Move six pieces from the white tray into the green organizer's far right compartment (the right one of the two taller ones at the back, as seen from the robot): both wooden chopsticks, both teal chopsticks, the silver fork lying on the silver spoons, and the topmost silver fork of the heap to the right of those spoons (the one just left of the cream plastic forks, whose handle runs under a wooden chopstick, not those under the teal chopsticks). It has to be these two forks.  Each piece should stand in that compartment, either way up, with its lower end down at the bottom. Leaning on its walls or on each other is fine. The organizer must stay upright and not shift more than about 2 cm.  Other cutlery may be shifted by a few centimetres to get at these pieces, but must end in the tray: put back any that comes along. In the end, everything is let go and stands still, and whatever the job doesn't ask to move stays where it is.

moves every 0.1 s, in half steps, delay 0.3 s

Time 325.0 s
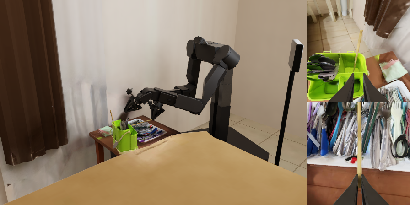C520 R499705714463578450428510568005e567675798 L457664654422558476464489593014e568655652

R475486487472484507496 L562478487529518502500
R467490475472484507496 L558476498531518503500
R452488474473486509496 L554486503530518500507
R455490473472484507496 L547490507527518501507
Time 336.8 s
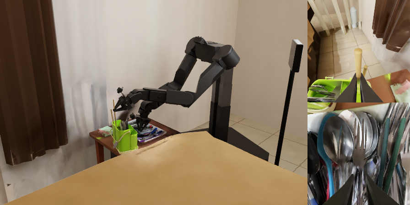C520 R477714688475595482444501583020e530659763 L440663647422547459455504589005e553644656

R493498506 L509532499504498495496
R493498506502502501480 L507518498503498497514
R492498505502502501480 L507516498503498497511
R494500504502500501493 L505516498503498497509
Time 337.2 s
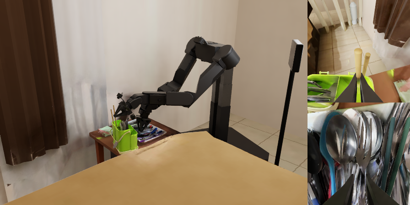C520 R478715687475595482443501582020e528659763 L441670647423548458455505589005e553645658

R495498502499500502494 L505516498
R495498502499500502494 L505516498
R495498502 L505514498
R496488505 L527496508505500498500
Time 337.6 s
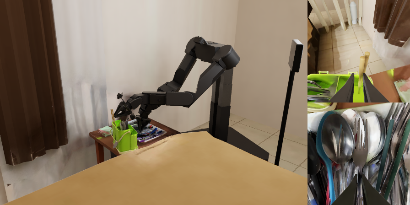C520 R478715688475595482444501583007e528658763 L441671647423549458455505589014e553645658

R498480506 L548474520507502498500
R498474506 L557450525504506506500
R499476497 L538454506500504506500e533516467
R508454495488492504494 L541458504511510506500e541514458
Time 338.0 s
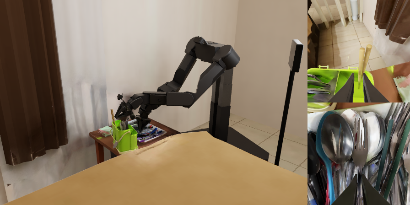C520 R478715688475595482444501583007e528658763 L442672648426552459454504589014e553646658

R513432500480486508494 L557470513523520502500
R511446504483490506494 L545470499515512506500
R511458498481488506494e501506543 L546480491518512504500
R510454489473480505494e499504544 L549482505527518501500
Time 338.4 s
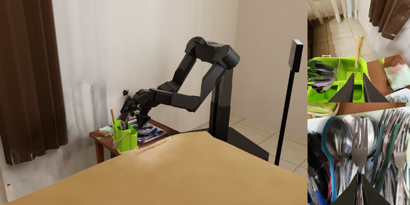C520 R477708689475594479441502581007e528659766 L452666654423556469460495592014e562651653

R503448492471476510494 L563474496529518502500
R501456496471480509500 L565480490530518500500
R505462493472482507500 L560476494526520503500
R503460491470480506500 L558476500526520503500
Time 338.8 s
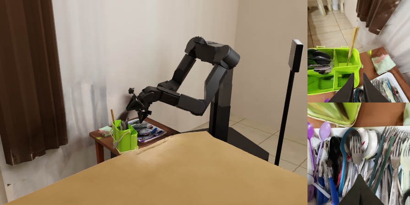C520 R478699688474589461432511572000e527659775 L461663657420560490472478593014e571655648

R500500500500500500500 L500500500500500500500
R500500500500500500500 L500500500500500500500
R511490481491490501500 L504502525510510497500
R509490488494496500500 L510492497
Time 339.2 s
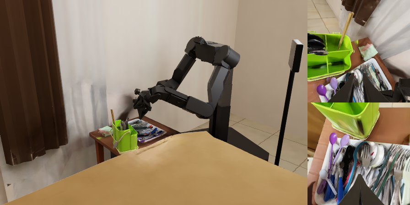C520 R478692687476579444423520560000e527659782 L471660657420560510483461591014e580658643

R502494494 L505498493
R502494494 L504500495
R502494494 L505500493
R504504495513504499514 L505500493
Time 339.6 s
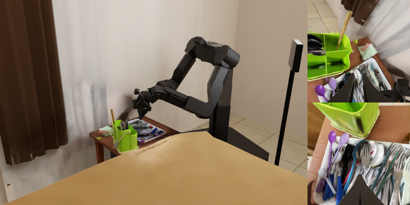C520 R478692686478579443421521558000e527659782 L470660660421560514485459590014e580658643

R506514496529508498508 L505500493
R509512482533506497512 L505500493
R509510476531506497505 L506500496
R502524482530506498510 L504500495
R502536490527506497507 L504500495
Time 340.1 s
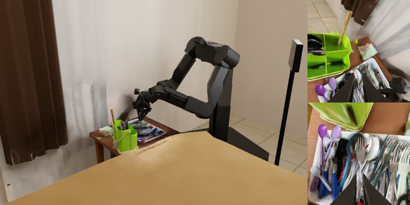C520 R479695688477586455425514565009e526659780 L470660660421560514485459590014e580658643

R503536492522504498500 L502500494
R498528493511502500500 L502500494
R496520492 L502500494
R498516495 L502500494
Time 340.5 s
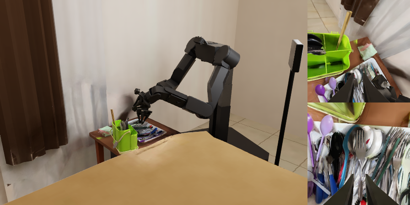C520 R480701686478594474428503570019e524656771 L470660660421560514485459590014e580658643

R500512494 L502500494
R502512488e492492488 L502500494
R504512489e492490488 L501502496
R501512492
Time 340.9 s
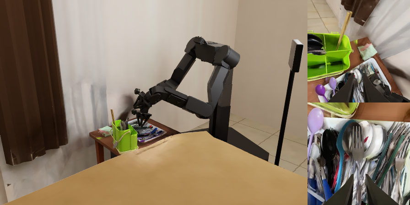C520 R479706687478595477429500571019e524656768 L470660660421560514485459590014e580658643

R495506496
R498502495
R499496491
R499494491
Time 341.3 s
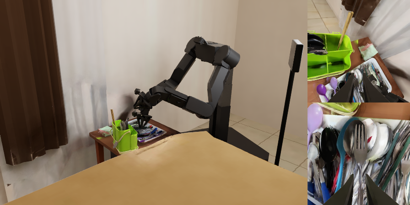C520 R479709686478595477429500570019e523655768 L471660659421560513484460590014e580658643

R500492489
R500492489
R502492490
R502492490
R502494490
R502494490
R502494490
R502494490
R503494492
R502496494
hold
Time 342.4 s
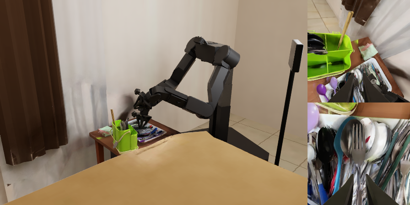C520 R479709686477595477429500571019e523655767 L471660659421560513484459590014e580658643

hold
R501504498 L500500500500500500533
R500510496 L500500500502500501533
R499516497 L500500500500500500521
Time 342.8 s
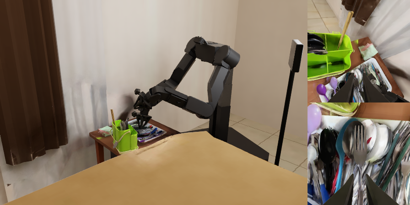C520 R479709686477595477429500570019e523655767 L471660659421560513484459590014e580658643

R499516497
R500516500
R500514500
R500512500
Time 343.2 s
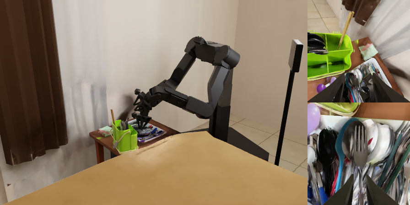C520 R479711685477595477429500570019e523655766 L471660659421560513484459590047e581658643

R502512501
R502506501
R503504499
R503502499503500499481
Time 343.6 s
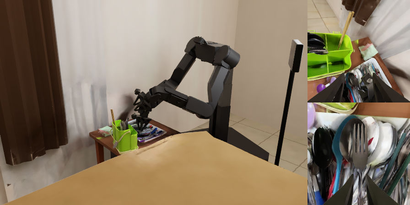C520 R478713685477595477429500571019e523655766 L471660659421560513484459590047e581658643

R503502499501500498481
R501500498500500500493
R500500500500500500494
R500500500500500500494
